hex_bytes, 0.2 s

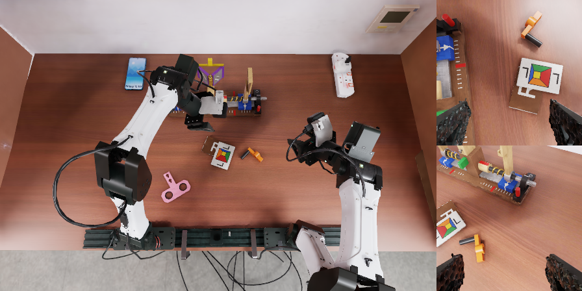R 246 693 256, -44 64 63, 86 8 51, 62. L -19 728 329, 55 83 -7, -14 1 -99, 64. Camera 903, 0 95 31, 100 0 0

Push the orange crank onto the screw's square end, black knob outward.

8008008008008008004BD8997F18E27887BB8EF418
